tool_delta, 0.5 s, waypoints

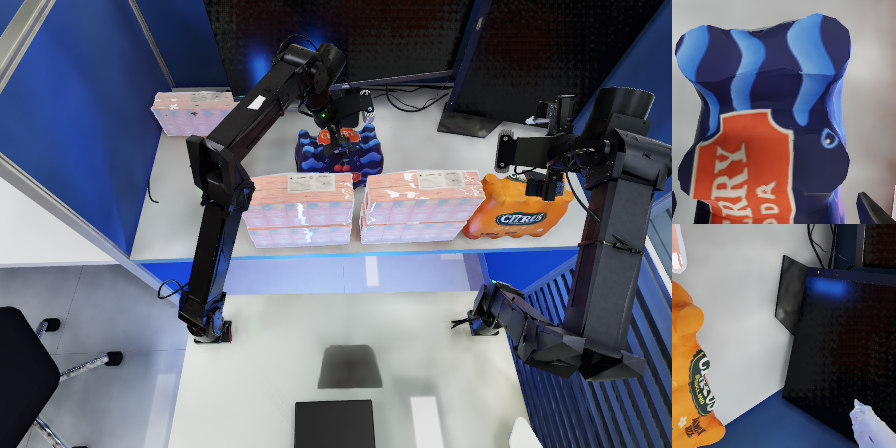R 370 519 443, -2 72 70, -1 -70 71, 87. L 20 661 590, 38 92 12, 15 7 -99, 88. Camera 828, 1 88 47, 100 -1 0

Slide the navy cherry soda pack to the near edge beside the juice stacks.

R500500500500500500501 L498499511501501500495
